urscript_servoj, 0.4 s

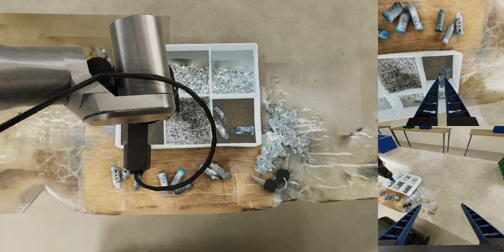R joints 50 -45 -71 -130 63 -66 51, 241 -413 239, 75 31 -59, 39 -92 0, 101. L joints -103 43 -98 -101 -85 -69 10, 352 89 41, 0 11 -99, -2 99 11, 12. Camera 190 -2 893, 15 0 -99, 2 -100 0
servoj([0.8777, -0.7922, -1.2478, -2.2702, 1.1081, -1.1463, 0.8957]) # right
rq_move(0) # right
servoj([-1.7893, 0.7446, -1.7114, -1.7594, -1.4880, -1.2035, 0.1743]) # left
rq_move(226) # left

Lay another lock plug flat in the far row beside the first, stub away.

servoj([-1.7546, 0.7232, -1.7363, -1.7358, -1.5216, -1.1741, 0.1746]) # left
rq_move(243) # left
